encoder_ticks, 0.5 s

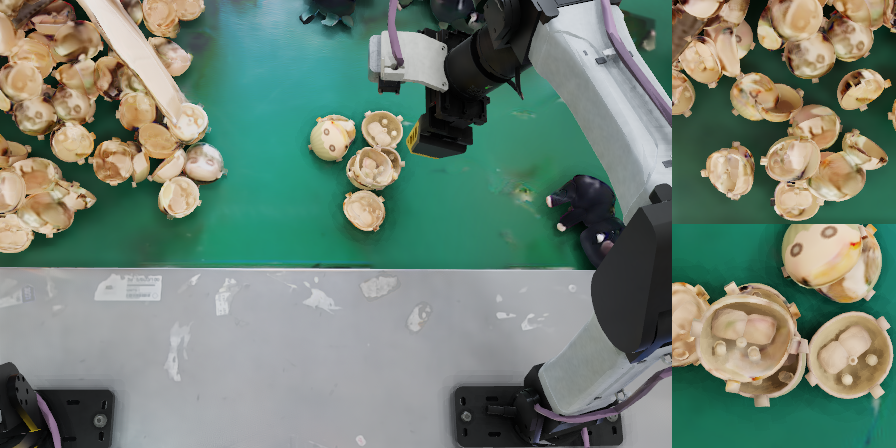R joints 15 104 88 -67 -23 -72, 336 -145 142, 2 42 -91, 100 -3 0, 75. L joints 14 78 97 -83 6 11, 277 347 302, 47 0 -88, 1 -100 0, 94. Camera -7 -8 849, 28 -6 -96, -1 -100 6
2214,3230,3055,1284,1782,1228,75,2204,2930,3155,1108,2118,2175,94

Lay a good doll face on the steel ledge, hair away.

2194,3312,3076,1229,1732,943,75,2204,2930,3155,1108,2118,2175,94
